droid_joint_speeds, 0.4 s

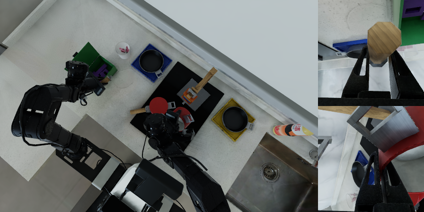R joints 64 121 -85 -2 -62 104, 358 29 170, 81 -5 -58, -56 -31 -76, 4. L joints 27 85 -27 -16 -25 -147, 297 405 101, 55 -8 -83, 26 96 8, 21. Camera 235 47 900, 14 9 -99, 56 -83 0

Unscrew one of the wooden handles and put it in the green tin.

[0.07, 0.13, -0.02, -0.45, -0.22, -0.68, 1.00, 0.34, 0.27, -0.41, 0.37, -0.10, -0.09, 1.00]
